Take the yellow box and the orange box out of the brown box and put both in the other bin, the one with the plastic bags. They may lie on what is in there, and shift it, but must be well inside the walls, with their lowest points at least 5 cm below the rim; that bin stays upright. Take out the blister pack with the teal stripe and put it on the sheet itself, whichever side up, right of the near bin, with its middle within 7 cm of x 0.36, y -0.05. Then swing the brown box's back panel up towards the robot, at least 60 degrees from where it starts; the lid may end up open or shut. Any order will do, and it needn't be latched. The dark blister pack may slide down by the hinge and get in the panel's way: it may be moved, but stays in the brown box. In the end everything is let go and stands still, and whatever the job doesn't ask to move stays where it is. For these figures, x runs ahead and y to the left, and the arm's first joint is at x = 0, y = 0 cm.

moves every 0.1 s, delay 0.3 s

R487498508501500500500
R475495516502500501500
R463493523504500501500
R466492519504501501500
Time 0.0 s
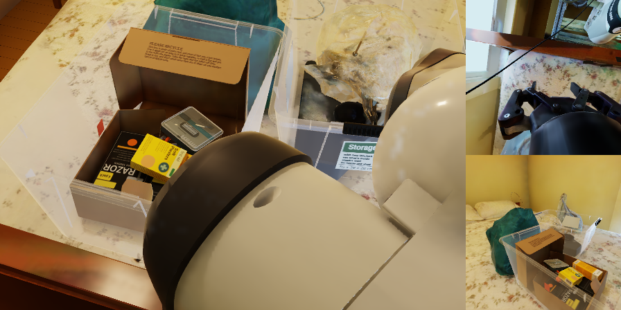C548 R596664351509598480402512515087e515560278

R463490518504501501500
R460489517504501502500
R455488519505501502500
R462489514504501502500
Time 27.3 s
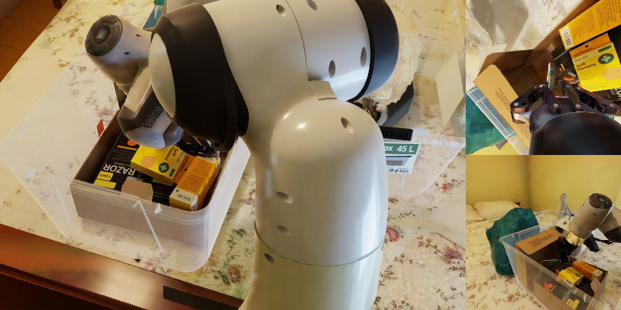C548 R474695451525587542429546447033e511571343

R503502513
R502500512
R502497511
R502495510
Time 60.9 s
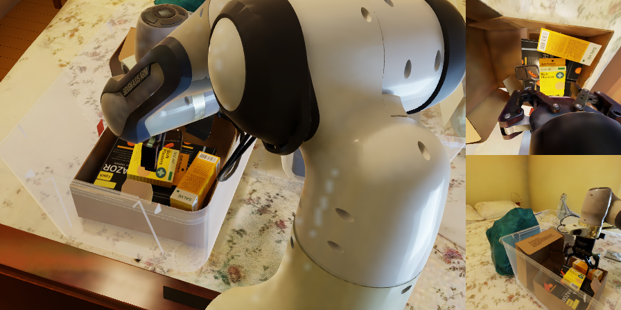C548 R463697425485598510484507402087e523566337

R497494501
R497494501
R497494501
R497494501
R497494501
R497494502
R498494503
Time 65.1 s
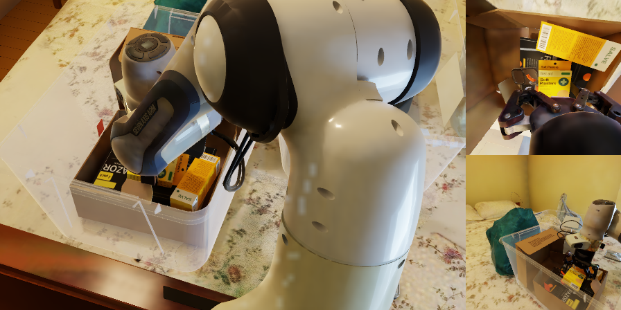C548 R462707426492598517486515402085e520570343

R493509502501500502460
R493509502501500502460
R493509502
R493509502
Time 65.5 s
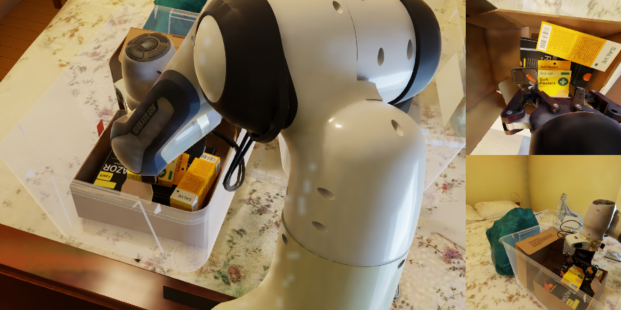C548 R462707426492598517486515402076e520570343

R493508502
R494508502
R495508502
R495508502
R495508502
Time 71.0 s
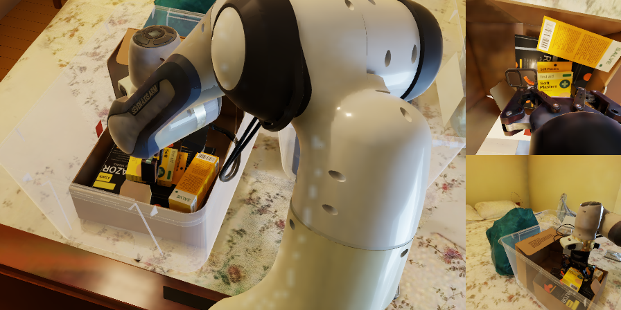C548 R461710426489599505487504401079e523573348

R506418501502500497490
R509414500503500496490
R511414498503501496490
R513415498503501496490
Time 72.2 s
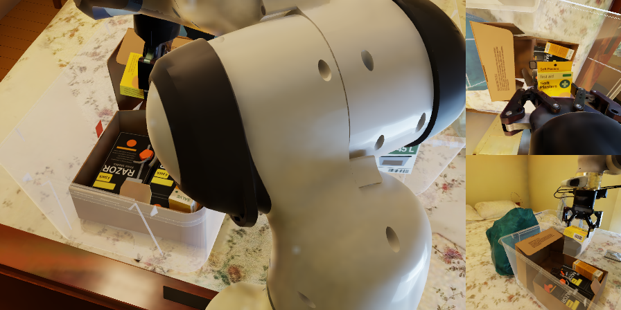C548 R469654430489599503485501401078e515560318

R542495507499506497490
R544496508499506496490
R551496510499506496490
R545497510499505496490
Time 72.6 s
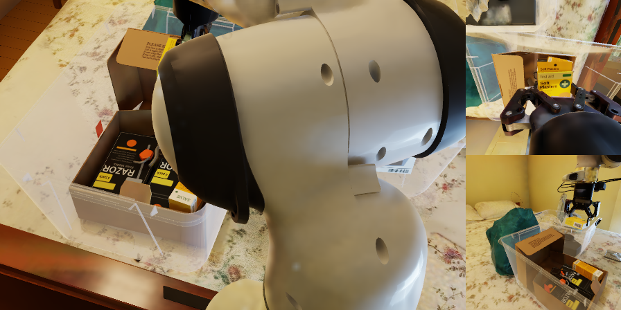C548 R484650433491600501478499402078e516559317

R547498511499505496490
R549499511498505496490
R554499512498506495490
R545499511499505496490
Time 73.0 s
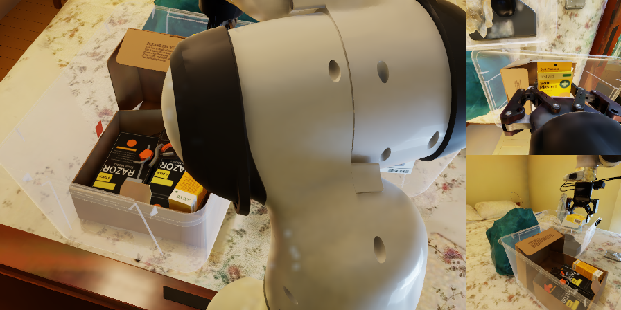C548 R495649434492600499474497404078e518559318

R546499512499505496490
R548499512498505496490
R553499512498506495490
R545499511499505496490
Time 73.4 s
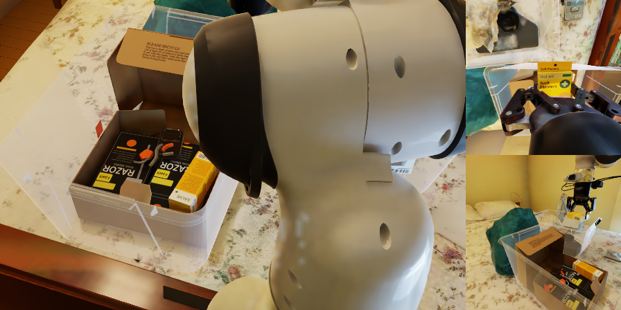C548 R507649437494600498469496405078e521560321

R546500512498505496490
R548501512498506496490
R553501512498506495490
R545501511498506496490
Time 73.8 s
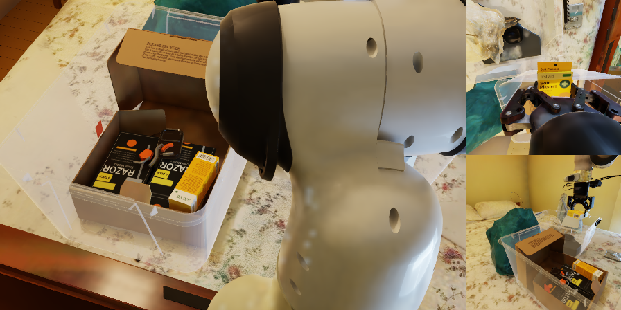C548 R519649439495600496465495406078e525561324

R545507511498506496490
R545512512498507495490
R549516512497508495490
R541514511497508495490
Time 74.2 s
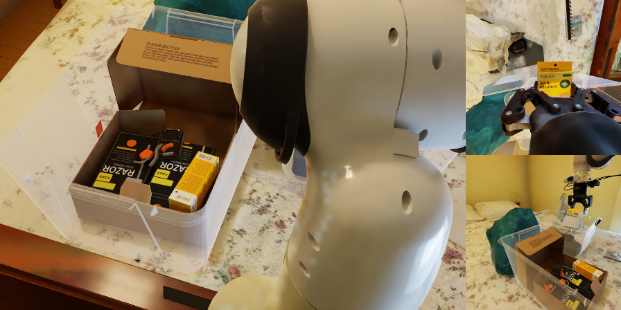C548 R530650441497600494461493408078e529562328

R536522510498507496490
R532530510499506496490
R532537510500505496490
R527531511501504495490
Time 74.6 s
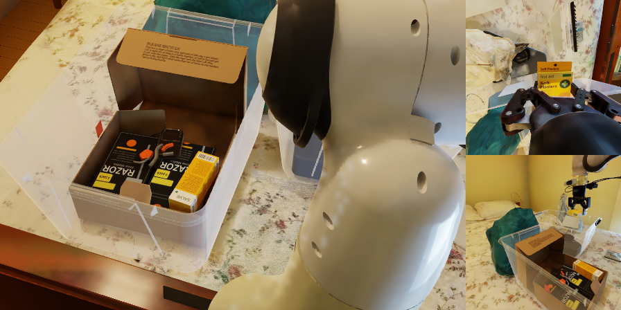C548 R541654444498600491458491410078e534565332

R522536511502504495490
R517540509502503495490
R515546508503503495490
R512539506502503495490
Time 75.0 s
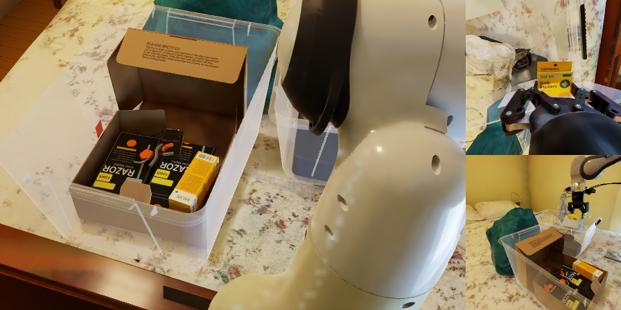C548 R547663445497599489456489411078e538568336

R510542505502503495490
R509544505503503495490
R508549505503503495490
R508540503503503495490
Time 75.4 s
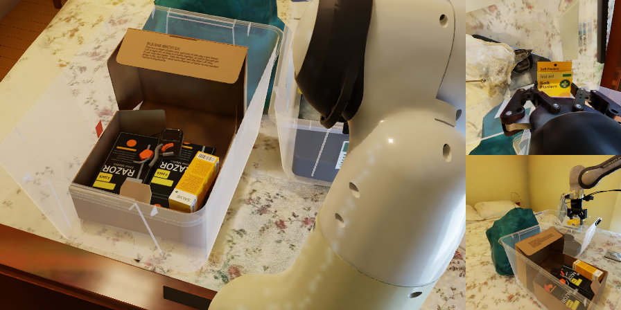C548 R549674446497599488456488411078e542571340

R507542503502503495490
R508543504502503494490
R507548504503502494490
R507541504503502495490
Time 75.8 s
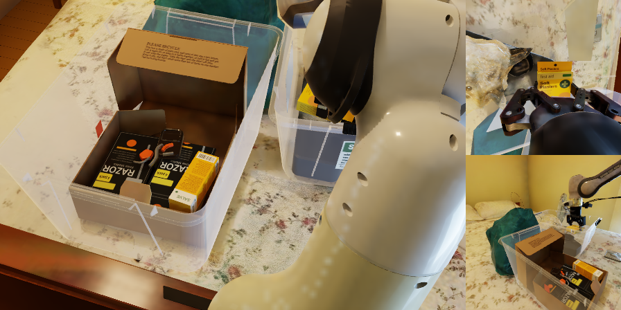C548 R550686446497599488456488411078e544574343

R506540503503502495490
R507536503502502495490
R507534504502502495490
R506531504503502495490
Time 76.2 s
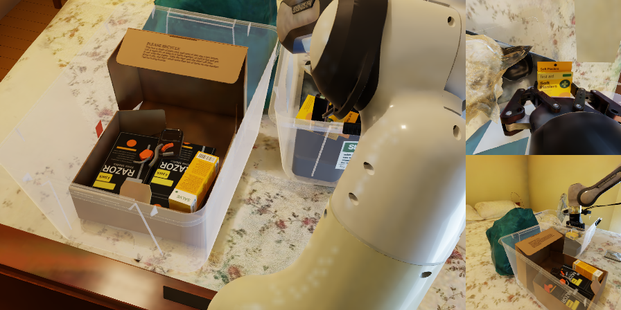C548 R550698446497599488456488411078e547577347

R506527505503502495490
R506522504503502495490
R506517503503502495490
R506514504503502495490
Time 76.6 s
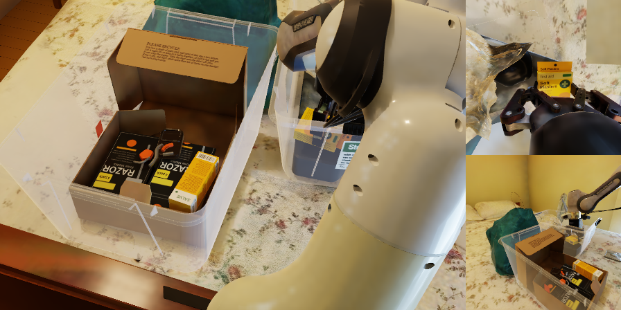C548 R550706446497599488455488411078e548580350

R506513503503502495490
R506514503503502495490
R506515503502502495490
R506514503502502495490
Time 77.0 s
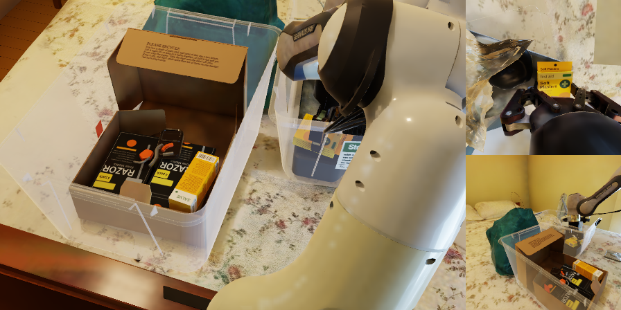C548 R550711446497599488455488411078e549582352

R505511503503502495490
R506508504503502495490
R506505504503502495490
R506504504503501495490
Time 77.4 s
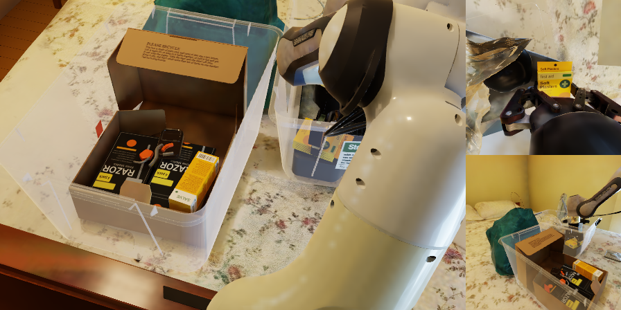C548 R550713446497599488455488412078e550584353

R506504504503501495490
R506504504503501495490
R506504503503501495490
R506504503503502495490
R504504502502502496490
R503503501501501497490
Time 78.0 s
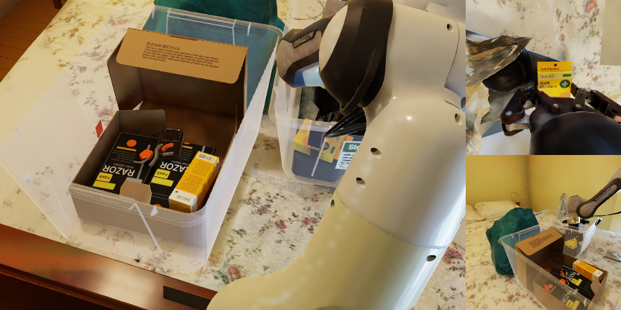C548 R550714446498599489455489411078e550584353

R503503500501501497490
R503503500501501497490
R503503500501501497490
R503503500501501497490
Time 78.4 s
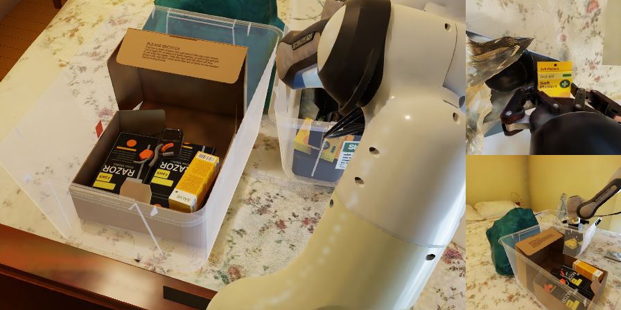C548 R551714447499599489454490412078e549584354

R503503500501501497490
R503503500501501497490
R502502500
R502502499
R502501499
R502501499
